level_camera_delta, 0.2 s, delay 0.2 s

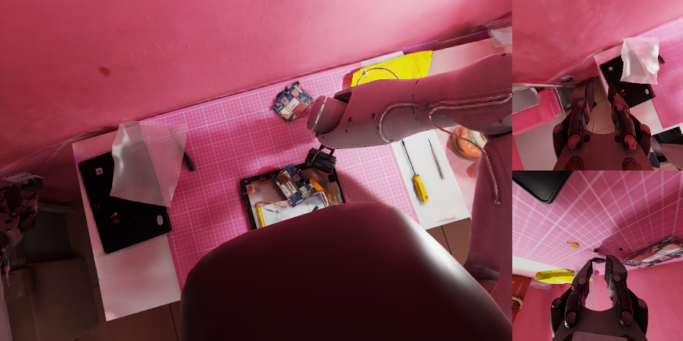R 185 995 295, 12 95 30, -93 1 37, 22. L -448 797 76, 5 71 70, 100 0 -7, 21. Camera 1015, 0 99 16, 100 0 0

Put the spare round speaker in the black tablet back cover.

R501478501501500500482 L500500500500500500501
